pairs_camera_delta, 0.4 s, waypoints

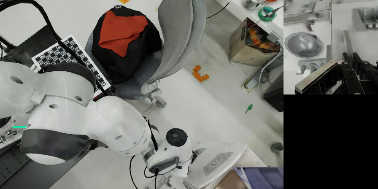R 204 342 863, 26 59 76, 83 -54 14, 14. Camera 950, 0 -24 -97

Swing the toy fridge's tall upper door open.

position x=-24 y=-75 z=+19 rotation rx=+0.1 ry=+1.5 rz=+6.5 grip=-14
